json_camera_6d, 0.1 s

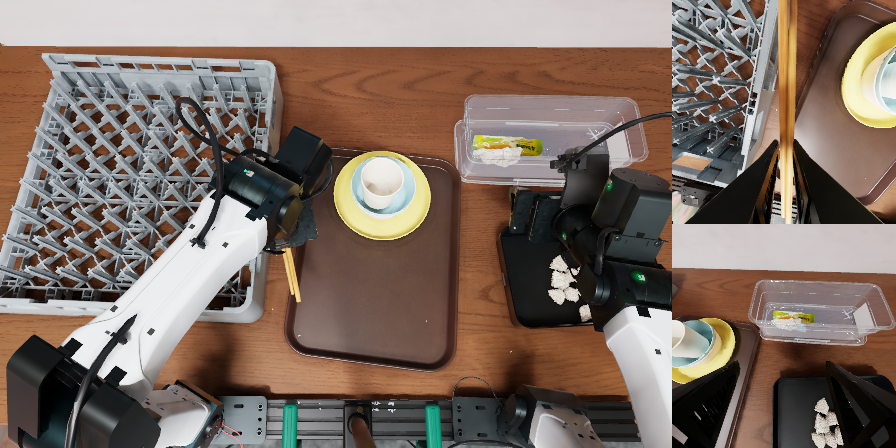R 317 -46 661, -1 -49 87, 100 -2 0, 90. L -85 11 684, -6 15 99, 97 -21 10, 13. Camera 791, -1 -34 -94
{"right": {"position": [0.317, -0.046, 0.661], "rotation": [-0.018, -0.871, -0.491, 1.000, -0.023, 0.003], "gripper": 0.090}, "left": {"position": [-0.085, 0.011, 0.684], "rotation": [-0.224, -0.966, 0.133, 0.973, -0.212, 0.096], "gripper": 0.013}}

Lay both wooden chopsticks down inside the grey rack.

{"right": {"position": [0.317, -0.046, 0.661], "rotation": [-0.018, -0.872, -0.490, 1.000, -0.023, 0.003], "gripper": 0.090}, "left": {"position": [-0.109, -0.011, 0.679], "rotation": [-0.126, -0.981, 0.148, 0.991, -0.119, 0.053], "gripper": 0.000}}
